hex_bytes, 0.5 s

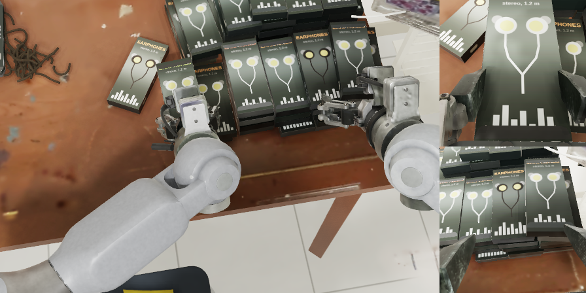R 224 877 515, -13 67 73, 98 0 18, 88. L -67 975 538, -17 67 73, 97 1 22, 64. Camera 1062, 0 91 42, 100 0 0

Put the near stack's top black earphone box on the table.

83364B9318038007FF0006DD4F16EE94A7F26E35A0
